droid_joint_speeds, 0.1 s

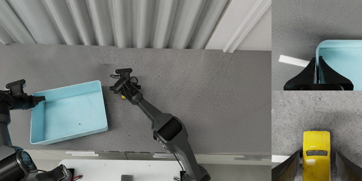R joints 41 129 -115 -18 63 46, 426 19 17, 40 0 -92, 5 -100 3, 61. L joints 32 85 -66 -18 57 26, 308 435 84, 39 0 -92, 25 -96 11, 4. Camera 9 -37 805, 46 0 -89, 2 -100 1

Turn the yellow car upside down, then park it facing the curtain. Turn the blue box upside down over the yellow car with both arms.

[0.02, -0.04, -0.14, -0.02, 0.15, 0.02, 0.38, 0.00, 0.00, 0.00, 0.00, 0.00, 0.00, 1.00]
